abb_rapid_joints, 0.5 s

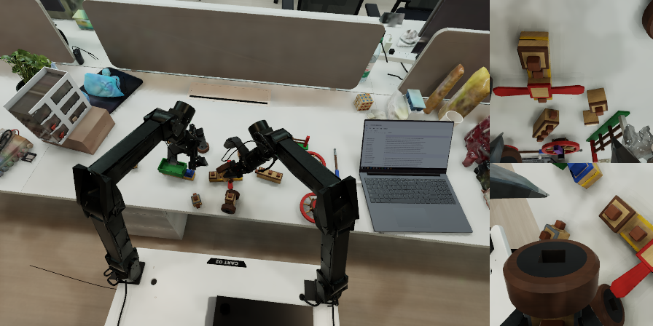R joints 32 114 95 -52 -43 -8, 313 31 127, -19 70 -68, 66 -43 -62, 31. L joints -18 106 94 -60 21 -122, 380 120 134, 15 -43 -89, 98 20 7, 74. Camera -101 -41 888, 52 3 -85, 9 -100 2
T_ROB_R: MoveAbsJ [32.1,114.2,95.4,-52.2,-43.1,-7.5], vmax, fine, tool0;
T_ROB_R: g_MoveTo 31.2;
T_ROB_L: MoveAbsJ [-18.2,105.8,93.7,-59.5,20.8,-121.8], vmax, fine, tool0;
T_ROB_L: g_MoveTo 73.7;

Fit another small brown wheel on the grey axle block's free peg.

T_ROB_R: MoveAbsJ [30.1,116.6,104.9,-73.4,-42.9,8.9], vmax, fine, tool0;
T_ROB_R: g_MoveTo 0.0;
T_ROB_L: MoveAbsJ [-12.1,132.4,121.5,-67.3,11.9,-129.4], vmax, fine, tool0;
T_ROB_L: g_MoveTo 74.1;
